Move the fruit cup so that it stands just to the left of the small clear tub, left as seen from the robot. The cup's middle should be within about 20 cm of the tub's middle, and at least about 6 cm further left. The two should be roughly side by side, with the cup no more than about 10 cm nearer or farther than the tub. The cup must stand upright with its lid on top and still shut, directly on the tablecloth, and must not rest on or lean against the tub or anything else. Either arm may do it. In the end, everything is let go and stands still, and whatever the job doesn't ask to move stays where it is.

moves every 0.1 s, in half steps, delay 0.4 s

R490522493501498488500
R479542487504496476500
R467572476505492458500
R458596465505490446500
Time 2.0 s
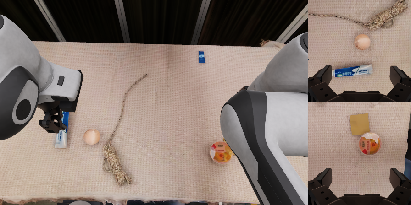C569 R559642286502600495497495400085e554553172 L438640294499600497493497400085e429553179

R455608459508490442500
R455610459508488440500
R458608461508488440500
R458608465506488442500
R454610469504488444500
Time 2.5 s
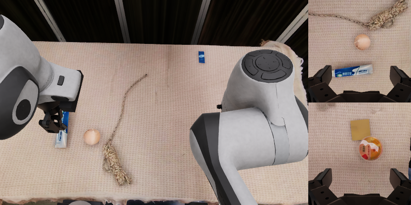C569 R553652284525597498500498400085e550553173 L438640294499600497493497400085e429553179

R450614471501490446500
R448618473501490446500
R444620474499492448500
R438620472495494452500
R430618473493498457500e548570944
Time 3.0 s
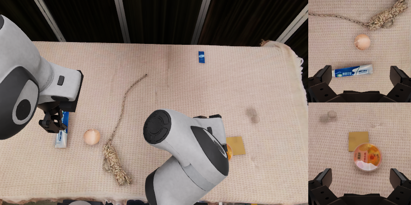C569 R546667277558581507508504400085e544551180 L438640294499600497493497400085e429553179

R435602480492504471500e546590882
R457614481494504468500e510638849
R481628477496502462500
R519612481496500468500
R545588491495500478500
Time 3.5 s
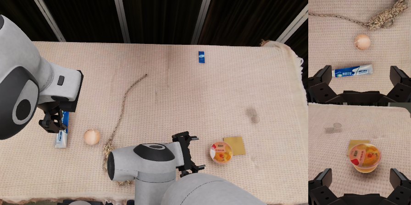C569 R540682272582555518518505402085e539549218 L438640294499600497493497400085e429553179

R550552503499500488500
R547522515
R531502518
R517498511
R512498507
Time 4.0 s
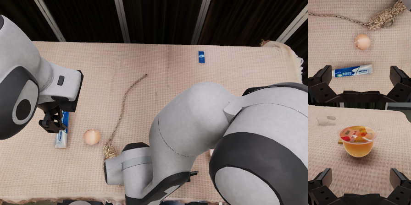C569 R540701268590541516518500402085e539568261 L438640294499600497493497400085e429553179

R510498505
R510498505
R510498505
R510498505
R510498503
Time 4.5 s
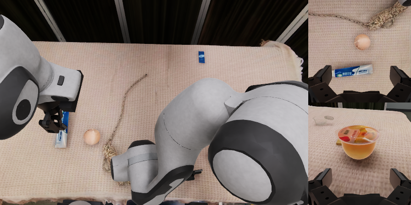C569 R544702270590540515517499401085e540571264 L438640294499600497493497400085e429553179

R510498501
R508498499
R504498498
hold
hold
hold
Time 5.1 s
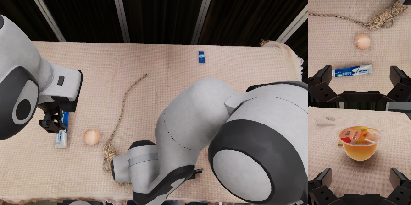C569 R545702271591539517518500402085e540571264 L438640294499600497493497400085e429553179

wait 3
R522498505
R543498511
R567502514
R583506513
R583510511
R576512509496502504500
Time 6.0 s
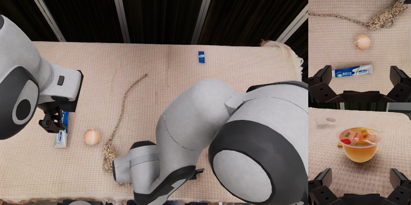C569 R546702271591538518519501402085e542570264 L438640294499600497493497400085e429553179

R560512506496502506500
R544512505494500506500
R524508502494500504500
R510506501494498504500
R500506500494498504500
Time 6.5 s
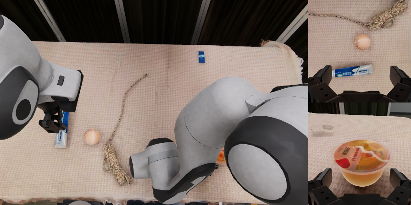C569 R562703274591537517518502402085e547568263 L438640294499600497493497400085e429553179

R498506500494498504500
R498506500494498504500
R498506502494498504500
R498506502494498504500
R498506500494500504500
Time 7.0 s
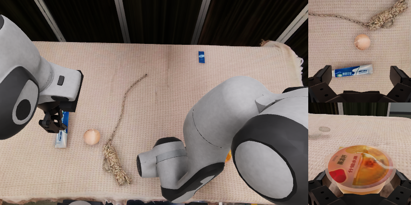C569 R565703275591537517518502402085e549567262 L438640294499600497493497400085e429553179

R498506500494500504500
R498506500494500504500
R498506500494500504500
R498506500494500504500
R500504500
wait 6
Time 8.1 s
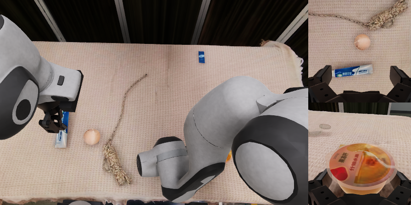C569 R565703275591539517518500402085e549567262 L438640294499600497493497400085e429553179

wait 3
R500500500500500500460
R500500500500500500460
R500500500500500500460
R500500500500500500460
R500500500500500500460
R500500500500500500460
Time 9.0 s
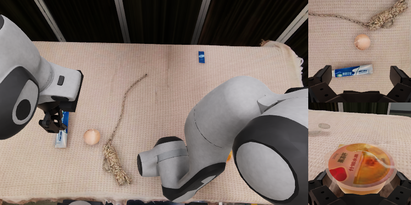C569 R565704275591539517518500402070e549567262 L438640294499600497493497400085e429553179

R501486508
R505472514
R510452537
R515432555
R522426588
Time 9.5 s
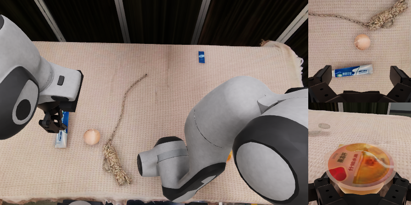C569 R565704275591539516518500402070e550566261 L438640294499600497493497400085e429553179

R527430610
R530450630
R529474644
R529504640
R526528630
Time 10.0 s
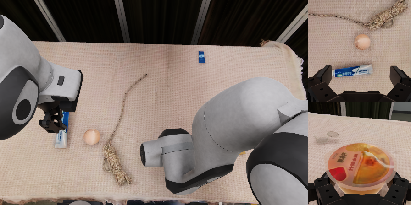C569 R568696283590540516518499402070e552561255 L438640294499600497493497400085e429553179

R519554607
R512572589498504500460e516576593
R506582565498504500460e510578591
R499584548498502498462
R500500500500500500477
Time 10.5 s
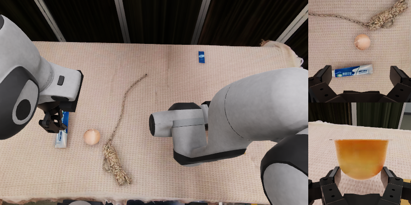C569 R575690309590539518520501402049e556560254 L438640294499600497493497400085e429553179

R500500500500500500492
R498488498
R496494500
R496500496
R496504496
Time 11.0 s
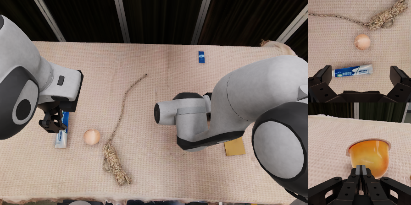C569 R578697316590540517518500402001e558567262 L438640294499600497493497400085e429553179

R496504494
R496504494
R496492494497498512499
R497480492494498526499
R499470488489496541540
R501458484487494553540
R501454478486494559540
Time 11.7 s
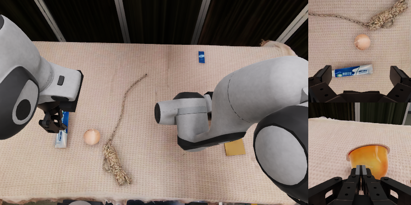C569 R578696316589541517519500402001e559563258 L438640294499600497493497400085e429553179

R502452474486494561540
R500456470486494561540
R498462472486494561540
R498468472486494561534
R500474476484494563522
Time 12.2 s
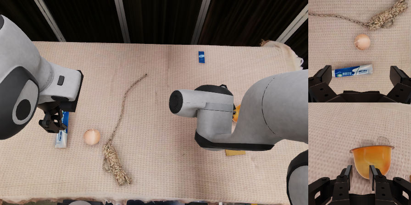C569 R578693317571568517524499403033e561555244 L438640294499600497493497400085e429553179

R504480476484494563510
R506484476484494563500
R508498476486494555500
R509508479489494549500
R499514482492496534500
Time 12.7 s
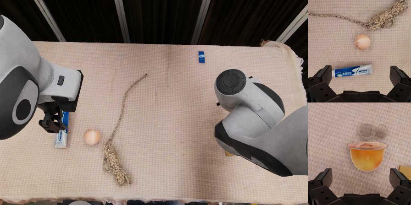C569 R579685314536593512530500405084e558547225 L438640294499600497493497400085e429553179

R489518485493500520500
R475518488491502511500
R468518492491502509500
R469518490492502507500
R473518490492502507500
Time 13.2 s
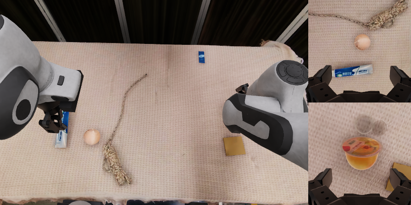C569 R585682312509599508534505406085e557546221 L438640294499600497493497400085e429553179

R477518488492504507500
R477518488492504507500
R477518488492504507500
R477518488492504507500
R477518488492504507500
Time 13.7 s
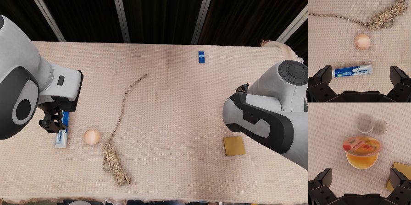C569 R584682312508599509535505406085e557546221 L438640294499600497493497400085e429553179

R480516493493502508500
R486512497496502506500
R494510500
R498508502
R500508502
R500508502
R500508502
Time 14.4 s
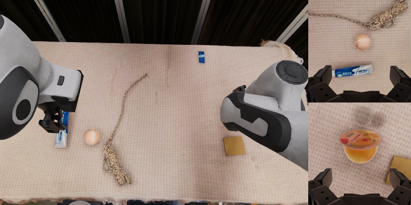C569 R581684310506600506533504406085e557546221 L438640294499600497493497400085e429553179

R498508502
R498506502
R500504504
R500502506
R500500506
R500500506
R500500506
R500500506
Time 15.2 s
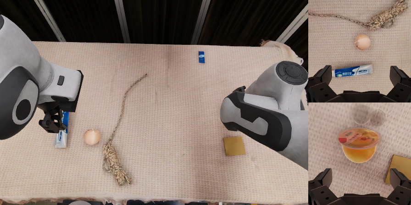C569 R581685310505600505533503406085e558546223 L438640294499600497493497400085e429553179

R500500506
R500500506
R502500506
R507520508
R515538511
R523560516
R531578520
R533582520
R531580522
R527566522
R521552521
R515530519
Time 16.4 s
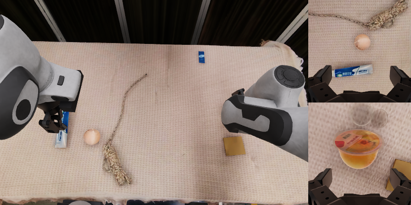C569 R583692310504600504534503406085e562548228 L438640294499600497493497400085e429553179

R509512517
R505500514504502496500
R503494514504502494500
R503494512504502494500
R503494510504502496500
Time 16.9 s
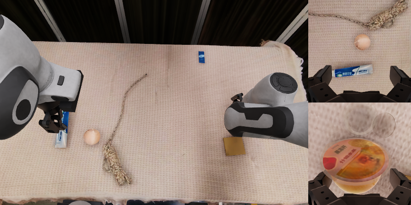C569 R586704311503600503534502406085e570553239 L438640294499600497493497400085e429553179

R501496510
R501496510
R501496510
R501496510
R501496510
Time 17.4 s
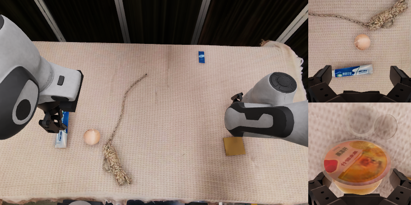C569 R587704312503600503534502406085e571553240 L438640294499600497493497400085e429553179

R501496508
R502498506
hold
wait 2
R502500500500500500460
R502502500500500500460
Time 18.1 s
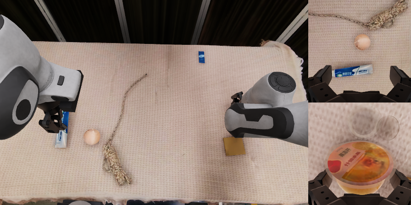C569 R587703313505600504533503406085e571553240 L438640294499600497493497400085e429553179

R502502500500500500460
R500502500500500500460
R494486498500500500460
R486472495500500500460
R482462495505502484490
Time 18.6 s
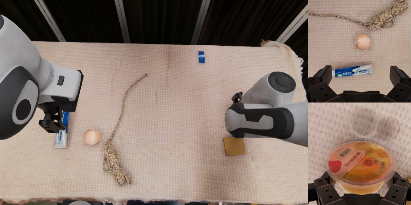C569 R587703313505600505533503406070e571553240 L438640294499600497493497400085e429553179

R484460495505502480490
R483448491510504463490
R479442489515504451490
R477436484518506437490
R473436490521506429490
